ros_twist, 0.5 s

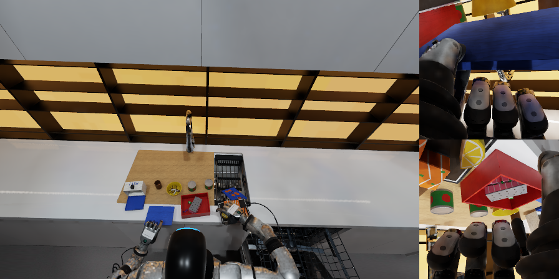R 242 -124 119, -1 54 -84, -74 -57 -36, 57, tips -11 -60 143, -10 -133 145, 3 -82 91, 19 -84 92, 32 -91 84. L 235 188 37, 78 -44 -45, 39 -23 89, 8, tips 0 91 134, 0 115 136, 6 89 85, 19 95 84, 32 100 78. Camera -66 -42 963, 71 -1 -71, 1 -100 3

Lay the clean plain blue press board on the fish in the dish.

right_twist: {linear: {x: 0.000, y: 0.000, z: 0.000}, angular: {x: 0.00, y: 0.00, z: 0.00}}
right_gripper: {position: 0.059}
right_thumb: {thumb_x: 0.000, thumb_y: 0.000, thumb_z: 0.000}
right_index: {index_x: 0.000, index_y: 0.000, index_z: 0.000}
right_middle: {middle_x: 0.000, middle_y: 0.000, middle_z: 0.000}
right_ring: {ring_x: 0.000, ring_y: 0.000, ring_z: 0.000}
right_little: {little_x: 0.000, little_y: 0.000, little_z: 0.000}
left_twist: {linear: {x: 0.000, y: 0.002, z: 0.005}, angular: {x: 0.01, y: 0.00, z: 0.00}}
left_gripper: {position: 0.000}
left_thumb: {thumb_x: 0.000, thumb_y: 0.000, thumb_z: 0.000}
left_index: {index_x: 0.000, index_y: 0.000, index_z: 0.000}
left_middle: {middle_x: 0.000, middle_y: 0.000, middle_z: 0.000}
left_ring: {ring_x: 0.000, ring_y: 0.000, ring_z: 0.000}
left_little: {little_x: 0.000, little_y: 0.000, little_z: 0.000}
